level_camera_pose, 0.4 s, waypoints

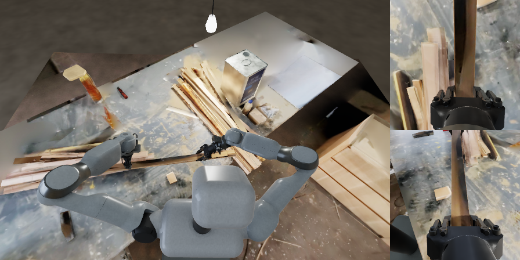R 31 1124 499, -65 76 -9, -14 -1 99, 43. L -385 1121 440, -16 99 -2, 14 0 -99, 43. Camera 1273, 2 85 53, 100 -2 0
R508781375435576491486499599043 L404780360484599498514500401043

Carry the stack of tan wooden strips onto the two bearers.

R479785364439576478465500594000 L381785327484599494535500406000
